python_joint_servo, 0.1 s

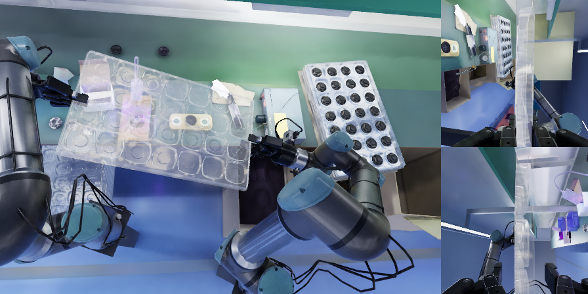R joints 67 -70 111 -15 -31 69, 395 -80 293, -10 97 23, -5 22 -97, 56. L joints 127 -95 101 -36 -152 -117, 294 398 408, 20 -95 -24, 5 -23 97, 19. Camera -2 20 1180, 36 -3 -93, 30 -94 14
right.servo_j([1.168, -1.223, 1.929, -0.257, -0.544, 1.210])
right.gripper.move(0.056)
left.servo_j([2.215, -1.665, 1.768, -0.627, -2.646, -2.041])
left.gripper.move(0.019)

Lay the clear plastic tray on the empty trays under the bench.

right.servo_j([1.130, -1.223, 1.924, -0.279, -0.579, 1.241])
right.gripper.move(0.060)
left.servo_j([2.311, -1.665, 1.791, -0.600, -2.653, -1.997])
left.gripper.move(0.000)
